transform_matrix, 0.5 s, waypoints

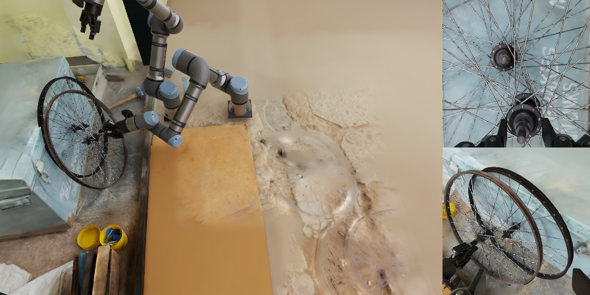R 133 -520 713, 42 -46 -78, -73 -68 1, 88. L 400 -533 290, 7 -96 -27, -3 27 -96, 40. Camera 1477 205 1517, -61 -6 -79, 0 100 -7
right matrix: 0.534 -0.735 0.418 0.133 -0.572 -0.678 -0.461 -0.520 0.622 0.007 -0.783 0.713; gripper: 0.088
left matrix: -0.997 -0.027 0.072 0.400 -0.076 0.270 -0.960 -0.533 0.007 -0.963 -0.271 0.290; gripper: 0.040

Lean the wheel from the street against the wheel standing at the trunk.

left matrix: -0.997 -0.027 0.073 0.395 -0.078 0.270 -0.960 -0.446 0.006 -0.963 -0.271 0.324; gripper: 0.079
